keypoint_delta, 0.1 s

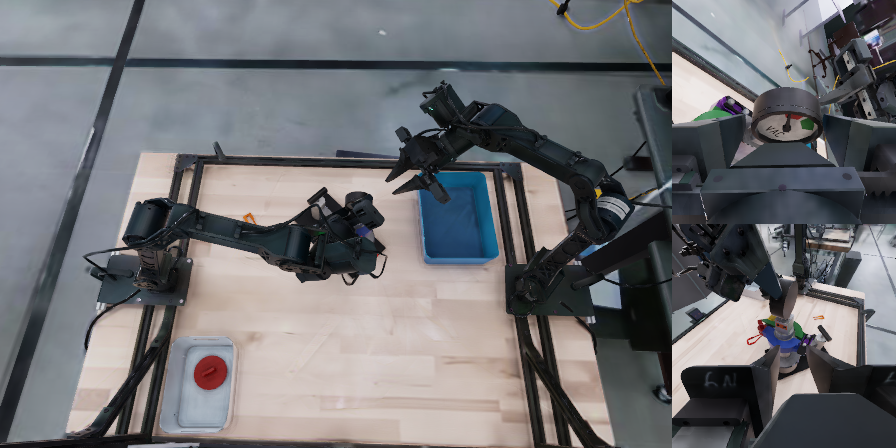R 130 771 450, -75 58 -32, -40 0 92, 29. L 47 767 401, 42 33 85, 64 -77 -2, 65. Camera 1031, 1 91 42, 100 -1 0

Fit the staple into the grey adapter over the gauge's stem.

R500500500498500504502500496 L496493492503495499496505500
